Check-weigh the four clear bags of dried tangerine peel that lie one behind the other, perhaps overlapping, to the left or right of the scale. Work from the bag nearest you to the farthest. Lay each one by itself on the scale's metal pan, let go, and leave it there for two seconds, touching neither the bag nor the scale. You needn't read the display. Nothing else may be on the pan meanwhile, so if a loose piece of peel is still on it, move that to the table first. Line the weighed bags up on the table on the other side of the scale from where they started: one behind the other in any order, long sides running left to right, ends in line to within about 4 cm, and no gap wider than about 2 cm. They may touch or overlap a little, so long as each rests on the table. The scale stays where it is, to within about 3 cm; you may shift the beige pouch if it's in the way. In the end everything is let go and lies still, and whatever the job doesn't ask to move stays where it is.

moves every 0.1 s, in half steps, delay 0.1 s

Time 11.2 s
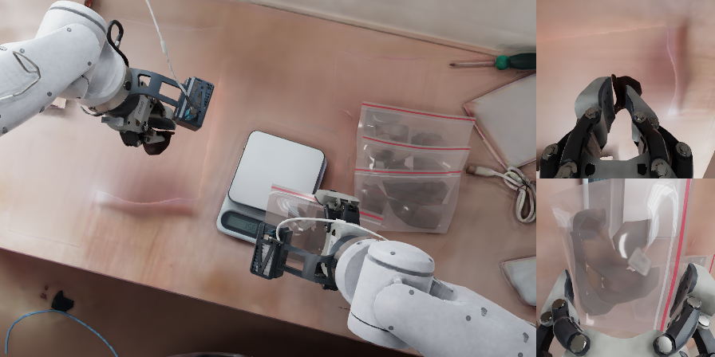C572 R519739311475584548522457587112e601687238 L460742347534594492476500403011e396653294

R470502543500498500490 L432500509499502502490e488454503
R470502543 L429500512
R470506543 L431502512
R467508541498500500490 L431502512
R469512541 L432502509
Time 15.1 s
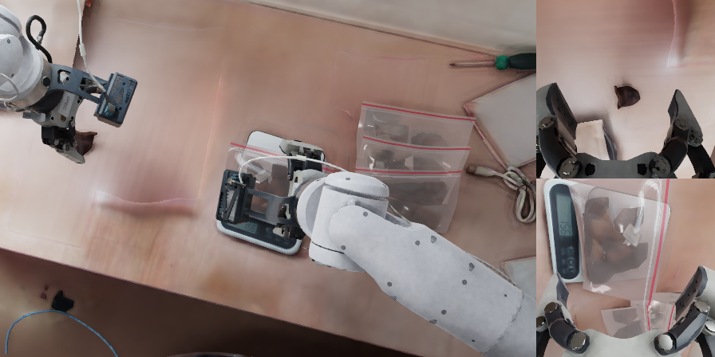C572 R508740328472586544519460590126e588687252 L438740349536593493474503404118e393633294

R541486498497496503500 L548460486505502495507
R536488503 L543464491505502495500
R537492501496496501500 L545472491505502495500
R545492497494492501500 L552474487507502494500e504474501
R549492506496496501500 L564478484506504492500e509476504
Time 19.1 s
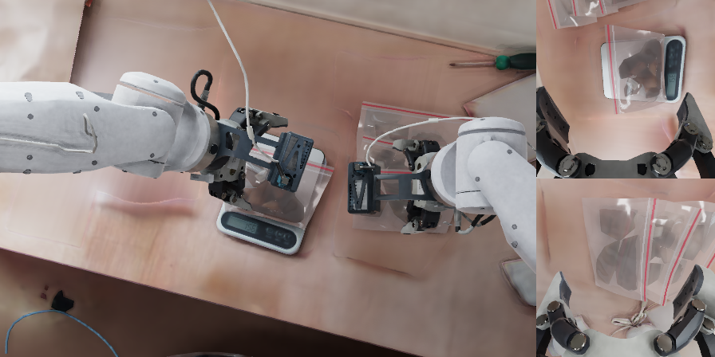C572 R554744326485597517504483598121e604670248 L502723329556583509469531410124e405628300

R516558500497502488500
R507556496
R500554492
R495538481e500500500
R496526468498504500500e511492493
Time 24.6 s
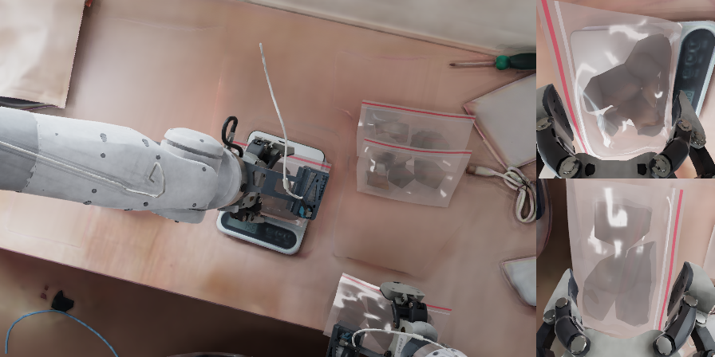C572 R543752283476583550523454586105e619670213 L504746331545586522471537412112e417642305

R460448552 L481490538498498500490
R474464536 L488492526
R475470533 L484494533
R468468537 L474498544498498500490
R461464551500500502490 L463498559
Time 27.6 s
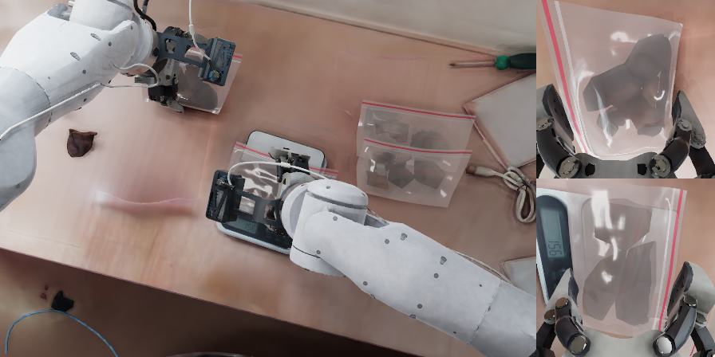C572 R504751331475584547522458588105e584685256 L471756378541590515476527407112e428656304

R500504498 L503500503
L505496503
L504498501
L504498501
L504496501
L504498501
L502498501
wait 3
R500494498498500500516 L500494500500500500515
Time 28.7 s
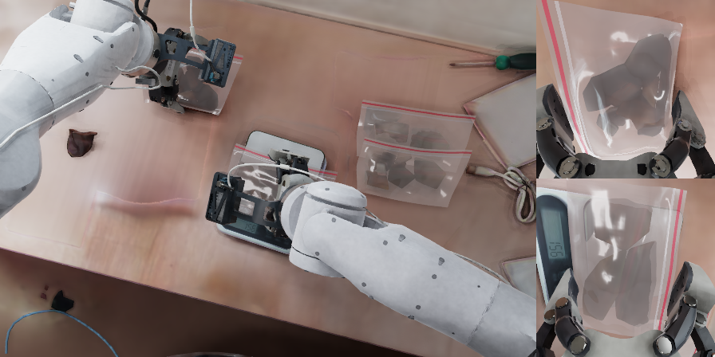C572 R504751330475585547522458588105e584685256 L471757378541590515476527407112e428656304

R499490496498500500516 L500488498500500500515
R500472492500500500514 L501464487500500498512
R503456487 L503444479
R511454495 L518438464501502496500
R523462502499498502500 L531446453501504496500
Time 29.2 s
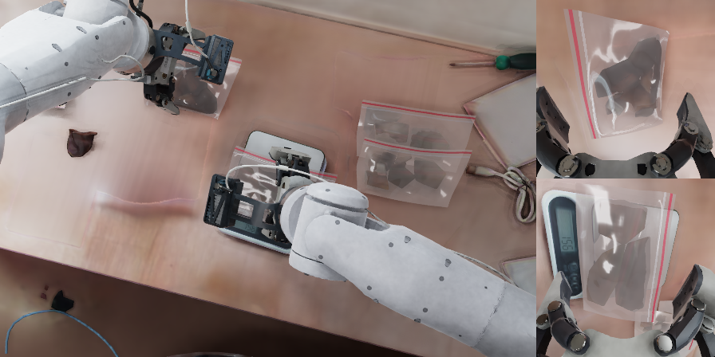C572 R504744328474585546522459588120e586684256 L471747375541590516476528407123e420648305

R533468506496496501500 L536452445499506494500
R522476507 L524466465499504496500
R523482509 L522468465499502496500
R533488506497498503500 L527462454499504496500
R535488510 L528462456499504496500
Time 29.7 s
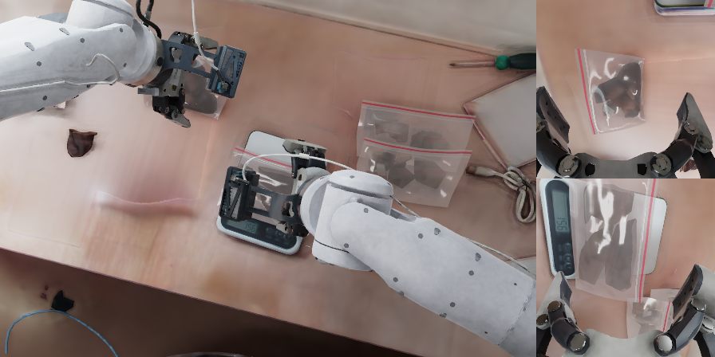C572 R511740328472586543520462590120e591680255 L478738364545588514474528408123e411638303

R541490514498498500500 L528468458499504496500
R547494513494494501500 L529474453499504496500
R556496517494496501500 L534480446499504494500
R558496516497498503500e522496482 L533486444499504494500e477502489
R555498513497496503500e520498480 L533494442499504494500e479508491
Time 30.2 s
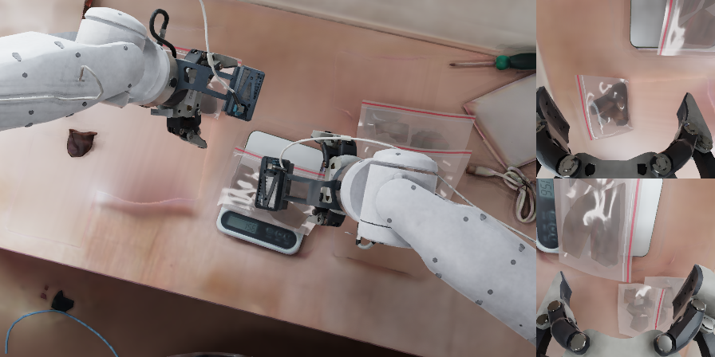C572 R522738331468587538516465592120e597677252 L486732353548587513472529408123e406634301

R555500513495498503500 L535500442499504494500
R555500515494498501500 L534504440499506496500
R556498517494496501500 L534502440499506494500
R555496515495496503500 L532502440499504494500
R555498515497498503500 L530502441497504497500
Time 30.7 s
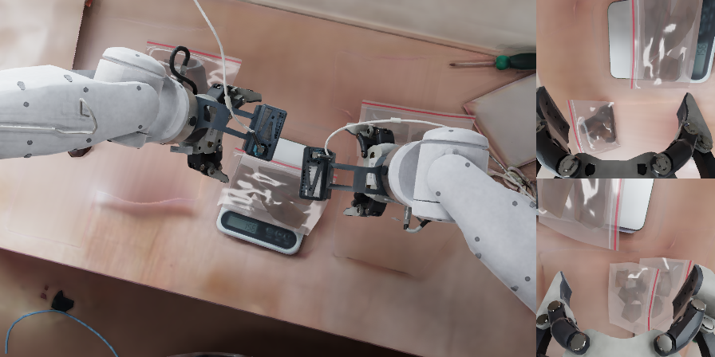C572 R534738333464588532512471595120e601675249 L495731339553584512471531410123e403635300

R536498511 L519502460
R534480510498500500500 L517484469
R537462509496496501500 L518468466500502498500
R550452516496498501500e517456504 L525456461500504494500e483494492
R548452517496498501500e518452506 L522456464e483494492
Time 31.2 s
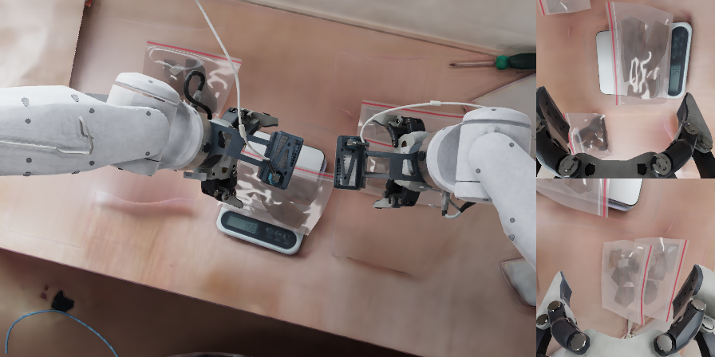C572 R543733335461588527510474596120e604671248 L500726330555583509469531410123e402634300

R534472510 L514474476
R514492507 L506490490
hold
hold
hold
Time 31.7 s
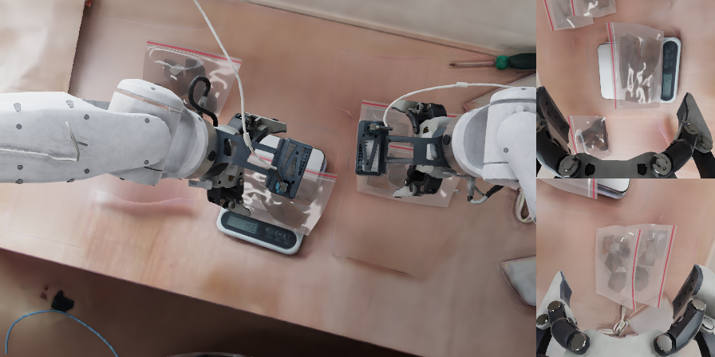C572 R547729336462589527509475596120e605667249 L502723327556582509469531410123e401633299

hold
R511520501500502492492
R523540500497506482492
R529554499494508477495
R527556501495508474500
R528558503495508474500e481494523
R527558501494506475500e480494526
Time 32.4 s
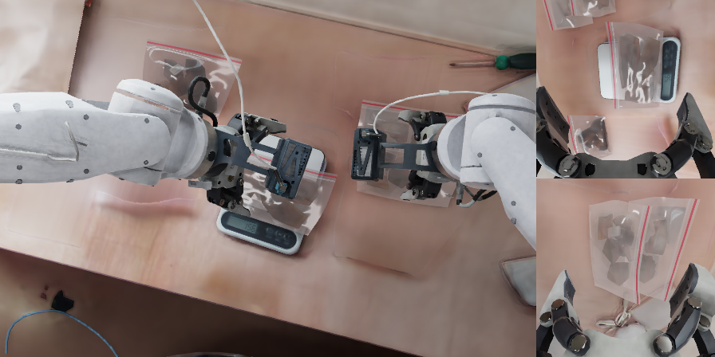C572 R554742337482595526511476596113e602668252 L502723327556582509469531410123e401633299

R527556499497504480500
R516556500499504488500
R507558494
R500552494
R497530474498504500500
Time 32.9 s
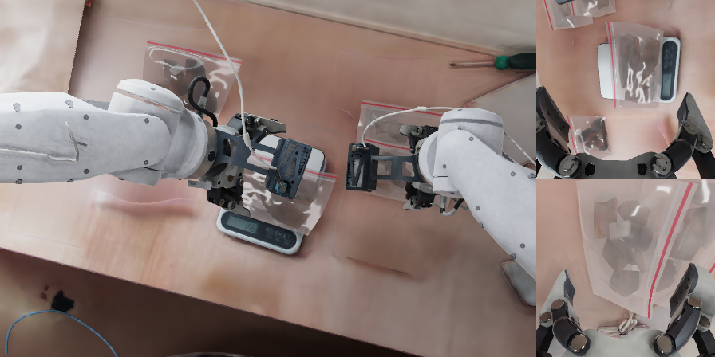C572 R557756337492597525510476597113e599670254 L502723327556582509469531410123e401633299

R494510452498508500500
R491502440500512500500
R488500437500514502500
R483500434499512502500
R484498436500510500500
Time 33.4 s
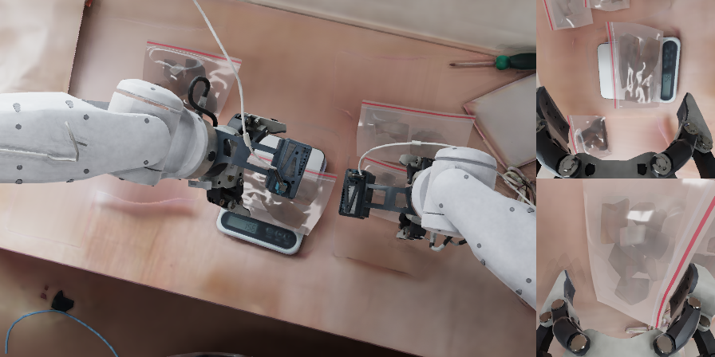C572 R556757323495597525521477595113e604672248 L502723327556582509469531410123e401633299

R482498437500506500500
R482500437499504502500
R482502437
R483502434
R483502434 L504516499500500502500
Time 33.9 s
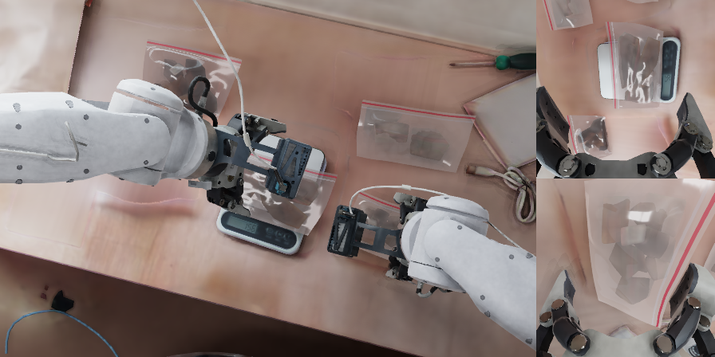C572 R551757308495597525525476594113e608673240 L502723327556582509469531410123e402634299

R484502436 L508530498503498505500
R484500436 L509544496504498509500
R483500434 L511548495504498509500
R483500434 L512548497504496509500
R483502434 L511548495504496509500
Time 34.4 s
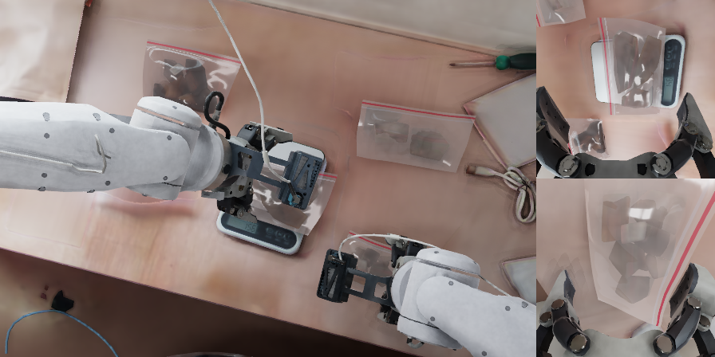C572 R547757293495597526525476594113e612674233 L504732326550586514469532410123e407637302

R484502436 L511548495504496507500
R483500434 L509550496504496507500
R490500459 L504532499501498506500
R492502469 L504526501
R496500468 L506532507501498504500e513528501
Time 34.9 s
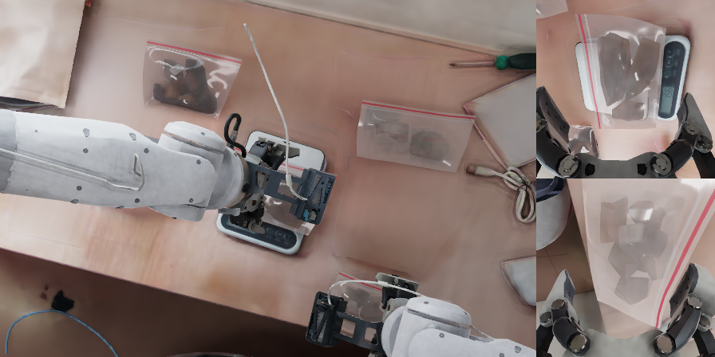C572 R544757281495597525525477594113e613674229 L506741326545588517470533410123e413641304

R493500465 L505532503e511530501
R495500472 L506522500
R498500492513496503500 L504516507
R499500504528494505500 L505516505
R500502502531494507500 L503518505
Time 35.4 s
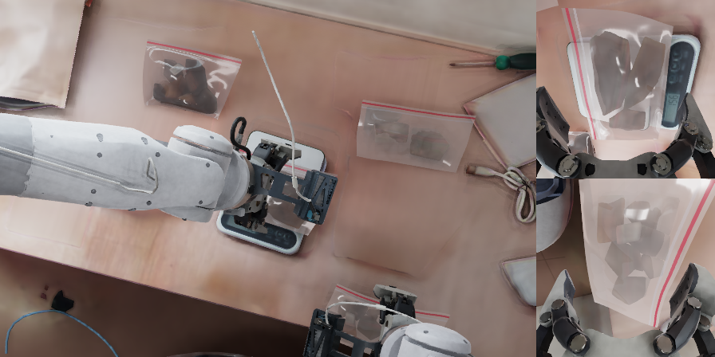C572 R543756278493593537523466591113e615674224 L507747327544588518470533410123e416646304

R500502500527492508500 L503518503
R501504498514496505500 L501512504
R501504498516496504500 L501510504
R500498508526494506500 L503512503
R503504497516496504500 L502512501
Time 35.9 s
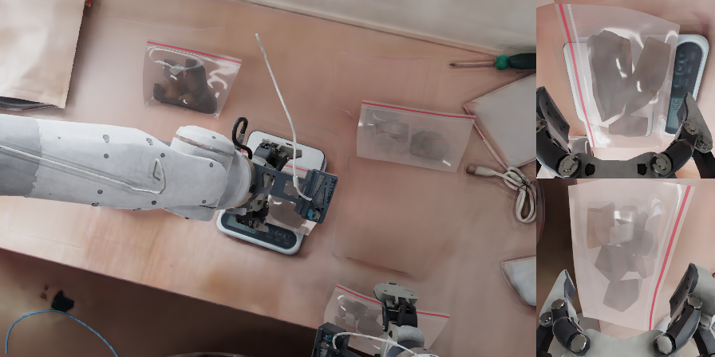C572 R542755281485581556520447582113e617673216 L507750328544588518470533410123e417648304

R502506500516496504500 L502512501
R502502510526496506500 L503514505
R506506500516498504500 L501512504
R506508492 L500506500
R504502499
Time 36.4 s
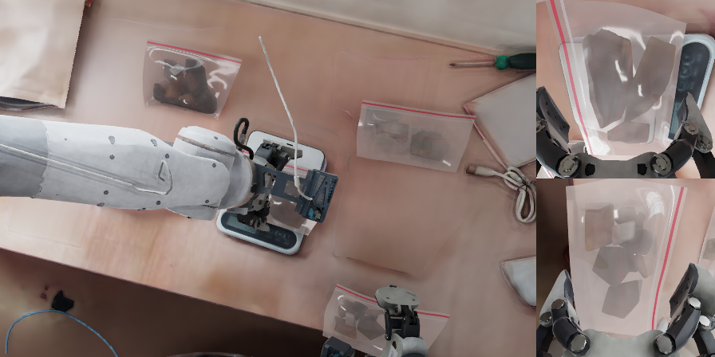C572 R542756281480573566520438576113e618672211 L507752329544588518470533410123e418649304

hold
hold
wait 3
R502500500500500500460 L500502500502500500460
R500500500500500500460 L500502500502500500460
R500500500500500500460 L500500498500500500460
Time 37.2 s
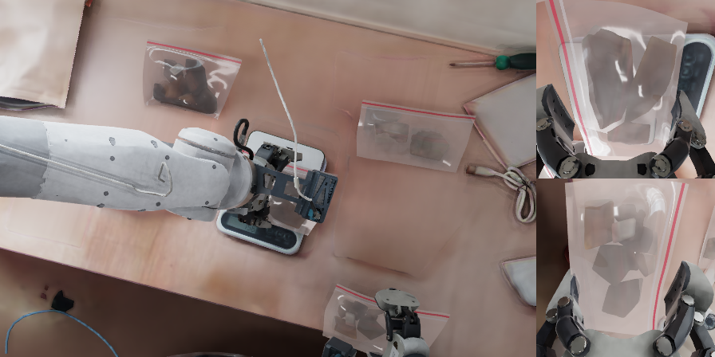C572 R543756281480573566520437575093e618672211 L507752329544588518470533411104e418649304

R500500500500500500460 L500500498500502500460
R500500500500500500460 L500500500500502500460
R500500500500500500460 L500500500500500500460
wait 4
R495474505 L500474500
R492448510 L500450500
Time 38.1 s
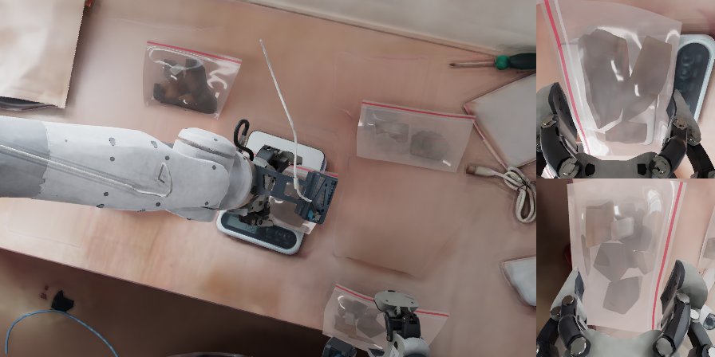C572 R543755281480574565520438576091e618672212 L507751328543588518470533410103e417648304

R477438531 L496446509
R466446546 L489456513
R458448552500498502490 L483464515
R472464534 L492476510
R473466534 L478488518498498499490
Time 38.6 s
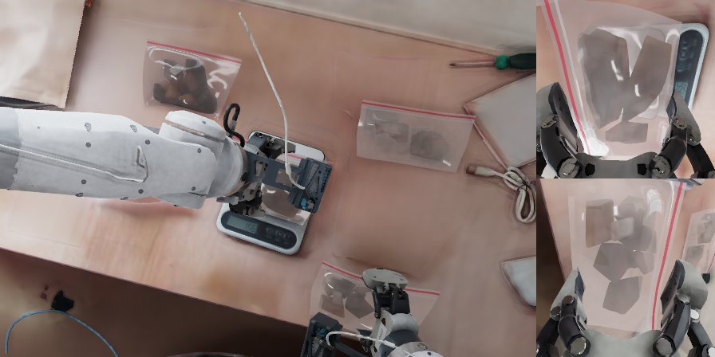C572 R536743289480573565520438576091e617673219 L504742331544588518470533411103e412643303

R468468537 L459498525
R460462552 L448500538498496500490
R461468551 L447502536
R461478551500498500490 L449500536500496500490e465506486
R461484551 L447500536e467508484
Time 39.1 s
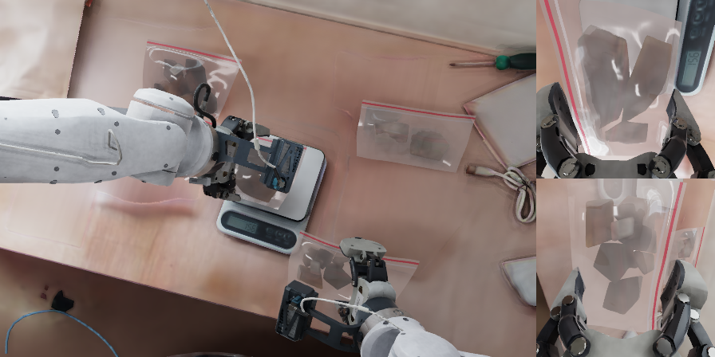C572 R527738299479575563520440577091e612676230 L492742337543589516471531409103e406641301

R462488555e466526544 L451500533498496500490
R460492552e463528540 L451500535
R459498550499500502490 L449500536498496500490
R459498550 L445500537
R461500551 L447500536500496500490
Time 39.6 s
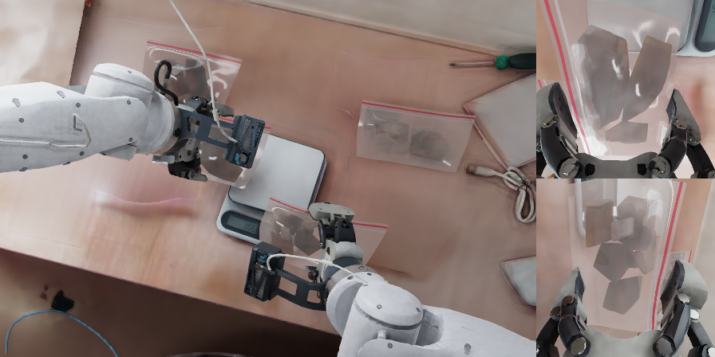C572 R517737311479575563519440578091e603681242 L480743345542589515473529408103e400641298

R461502551 L447500536
R463508549498500500490 L447504536498496500490
R461508551 L447506536
R461510549 L458520529e495518495
R466512544 L470532518e500526498
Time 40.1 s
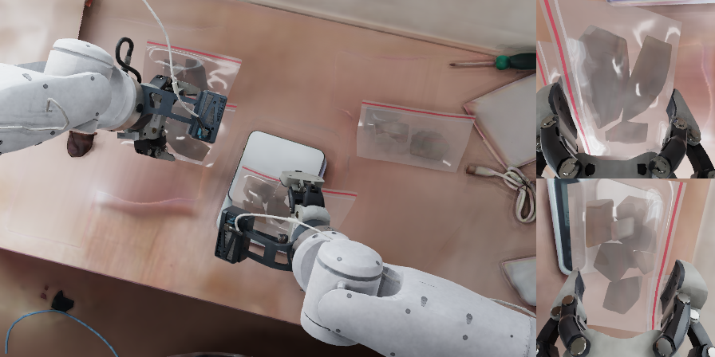C572 R507739323479575562520441578091e593683251 L467745353541590516474528408103e397642297

R478508528 L485526508
R487508520 L497518505
R486512516498500500490 L503518503
R489516513e484514500 L502522501
R490518509e487516497 L500522500
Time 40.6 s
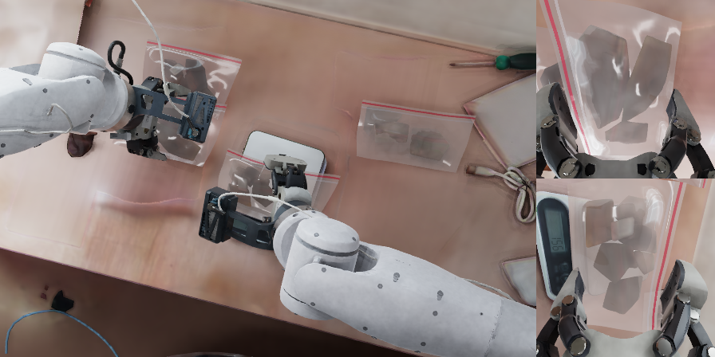C572 R503743329479576562519441578091e587685255 L465751354542590516475528407103e398645297

R495510503 L500514500
R495508503 L500512500
R495510505 L500512502
R497512503 L500514500
R498514500 L500514502
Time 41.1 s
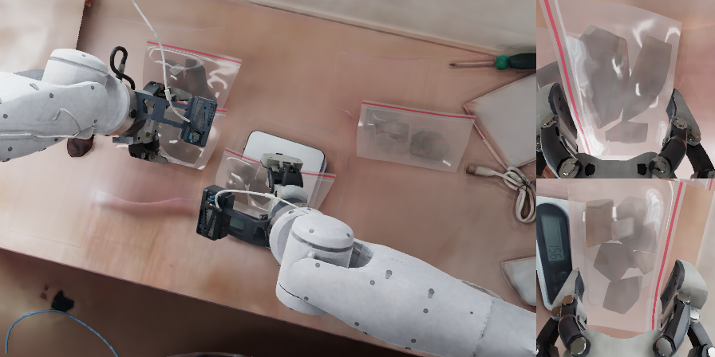C572 R502746330479576562520441579091e585687254 L465754354542590516475528407103e400648297

R498514499 L502514501
R498514499 L500512500
R496508499 L500508500
hold
hold
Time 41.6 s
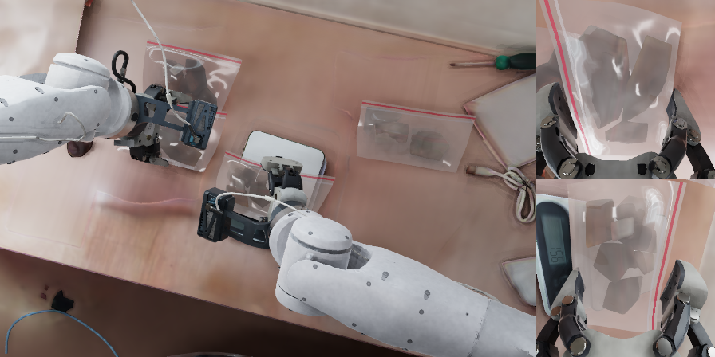C572 R502748330479576562520441579091e584688254 L465757354541590516475528407103e401649298

hold
hold
R498494499500498500524 L502494500498498500516
R499492494500498500524 L500490498498498500516
R500470484500500502520 L502468491500500500513
R504452474498500500505 L501450487
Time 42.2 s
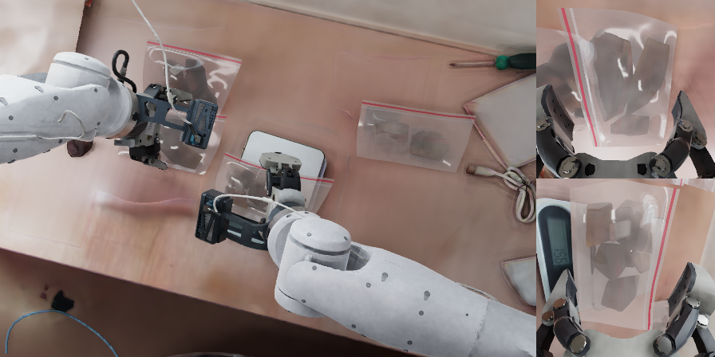C572 R502747328478576561519442579113e586687254 L465755353541590515476527407116e400647297

R517452485 L521442478501502496500
R533462502497498503500 L540444469500504494500
R541476506 L540454471500504494500
R540480510497498503500 L541454473500504494500
R541490506493496504500 L542452469500504494500
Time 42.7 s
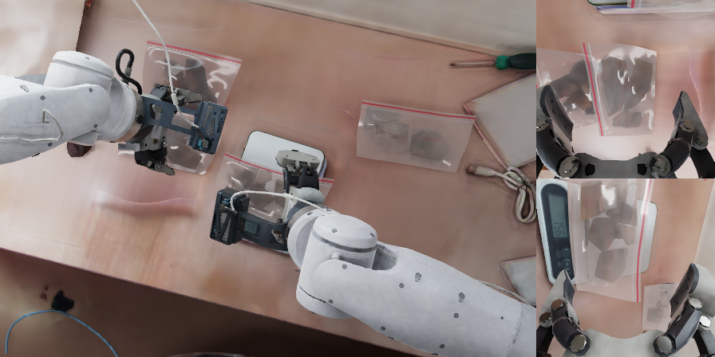C572 R508739326475578558519445582114e592683252 L472743347544589514475527407116e395642295

R542492510492500502500 L540456471500504494500
R546492511492498502500 L539464474501504496500
R554494511492496502500 L538466472501504496500
R568496516492500502500e530490474 L537474474499504496500e495504497
R564496517490500502500e525492477 L528482480499504496500e497508497
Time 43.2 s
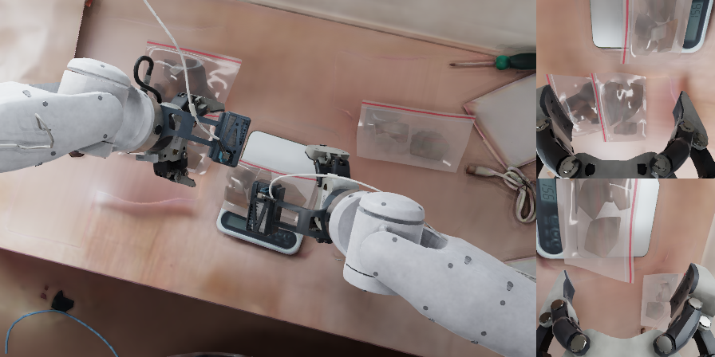C572 R520738328472582550517452586114e599679248 L481734340548587513472529408116e394640294

R559498522491498504500 L526488479
R559498530491498504500 L526490479499502496500
R557496539490500502500 L528492479
R553496544492500502500 L528496479499504496500
R545496546492498502500 L529498476
